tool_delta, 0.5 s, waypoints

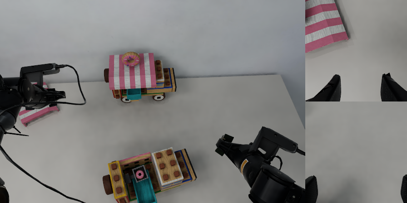R 228 588 230, 9 76 64, 88 24 -41, 78. L -334 613 394, -11 89 44, 98 2 20, 38. Camera 800, 0 84 54, 100 0 0

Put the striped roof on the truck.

R500500500500500500501 L535392572516507465501
